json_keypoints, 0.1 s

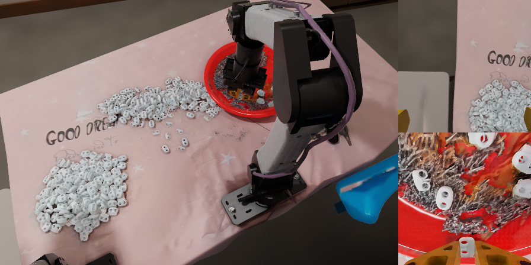R 240 -299 54, -3 1 -100, -71 -71 2, 10. L 281 272 305, 49 0 -87, 0 -100 1, 94. Camera -120 0 699, 42 -21 -88, -44 -90 0
{"right": {"points": [244.1, -299.7, 173.6, 251.1, -288.1, 53.5, 229.8, -309.5, 53.9]}, "left": {"points": [222.5, 272.2, 409.6, 281.4, 214.4, 305.4, 281.5, 328.8, 304.8]}}

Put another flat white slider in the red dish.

{"right": {"points": [255.8, -318.5, 150.4, 261.9, -308.6, 30.4, 246.3, -326.1, 30.4]}, "left": {"points": [222.5, 272.2, 409.7, 281.4, 214.4, 305.4, 281.5, 328.8, 304.8]}}
